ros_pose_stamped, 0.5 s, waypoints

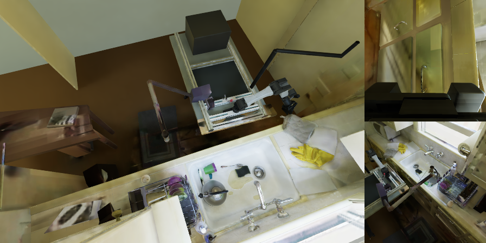R 142 506 -93, 74 41 -53, 59 -1 81, 37. Camera 452 -618 1313, -36 12 -93, 31 95 0
pose: {position: {x: 0.1425, y: 0.5057, z: -0.0929}, orientation: {x: 0.551, y: 0.680, z: 0.450, w: 0.179}}
gripper: {position: 0.0368}

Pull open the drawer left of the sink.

pose: {position: {x: 0.1466, y: 0.5012, z: -0.1055}, orientation: {x: 0.543, y: 0.687, z: 0.442, w: 0.195}}
gripper: {position: 0.0384}
